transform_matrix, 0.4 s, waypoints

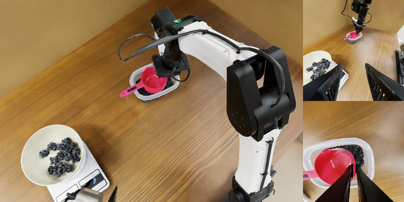R 416 -356 84, 18 -1 -98, -43 -90 -7, 4. L 250 6 206, 46 -79 -41, -86 -51 1, 51. Camera 145 -44 745, 32 -29 -90, -68 -74 0
right matrix: 0.883 -0.435 0.176 0.416 -0.440 -0.898 -0.010 -0.356 0.163 -0.069 -0.984 0.084; gripper: 0.004
left matrix: 0.211 -0.861 0.462 0.250 -0.348 -0.508 -0.788 0.006 0.913 0.006 -0.407 0.206; gripper: 0.051

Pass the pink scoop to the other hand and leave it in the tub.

right matrix: 0.883 -0.437 0.169 0.416 -0.442 -0.897 -0.008 -0.356 0.155 -0.068 -0.986 0.083; gripper: 0.024
left matrix: 0.217 -0.861 0.460 0.251 -0.347 -0.508 -0.788 0.006 0.913 0.011 -0.409 0.207; gripper: 0.052
